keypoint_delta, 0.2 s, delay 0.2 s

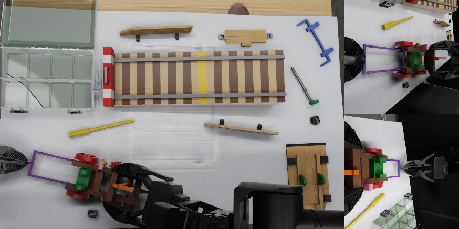R -62 625 -104, -84 51 20, 24 1 97, 60. L -259 668 -56, 82 54 -20, -24 0 -97, 4. Camera 699, 9 99 7, 100 -9 0

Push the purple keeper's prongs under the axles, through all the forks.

R500500500510500539490499460 L516499496499501505497501496
